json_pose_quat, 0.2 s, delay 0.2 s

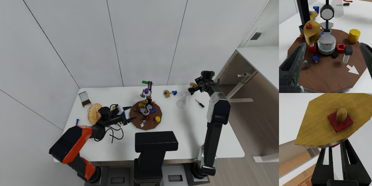R 558 -450 112, 71 -19 -67, 68 42 60, 12. L 303 67 150, 42 -89 -18, -90 -43 0, 76. Camera -75 21 831, 62 0 -79, -3 -100 -2
{"right": {"position": [0.558, -0.450, 0.112], "rotation": [0.380, 0.521, 0.752, 0.134], "gripper": 0.012}, "left": {"position": [0.303, 0.067, 0.150], "rotation": [0.344, 0.649, -0.409, 0.542], "gripper": 0.076}}

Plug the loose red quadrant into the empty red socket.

{"right": {"position": [0.536, -0.419, 0.177], "rotation": [0.385, 0.570, 0.703, 0.180], "gripper": 0.000}, "left": {"position": [0.275, 0.115, 0.159], "rotation": [0.356, 0.632, -0.389, 0.568], "gripper": 0.092}}
